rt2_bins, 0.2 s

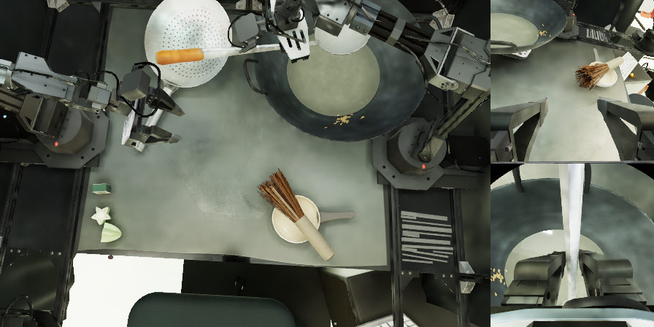R 176 -100 231, 6 2 -100, 94 34 7, 12. L -32 130 239, -9 -88 -47, -97 -3 24, 54. Camera -284 -27 1012, 22 1 -98, 6 -100 1

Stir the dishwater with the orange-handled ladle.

0 127 128 128 128 128 128 255 138 121 148 141 116 132 0
